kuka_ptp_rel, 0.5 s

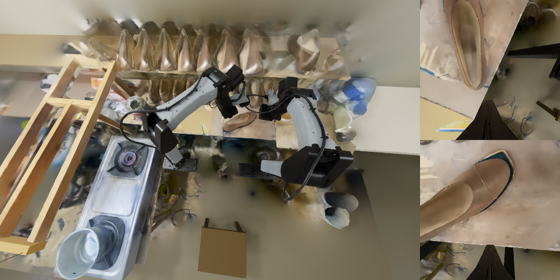R joints -3 80 66 -64 -11 0, 276 -212 140, 21 19 -96, 0 -98 -19, 0. L joints -41 99 95 -73 15 20, 243 -41 189, -1 -34 -94, -89 -43 17, 0. Camera -63 12 718, 30 7 -95, 10 -99 -4

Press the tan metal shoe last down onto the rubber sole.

R: PTP_REL {A1 -1.49, A2 -0.73, A3 1.65, A4 -2.93, A5 -0.54, A6 -1.18}
L: PTP_REL {A1 0.14, A2 -1.03, A3 0.37, A4 -1.51, A5 -0.05, A6 0.01}
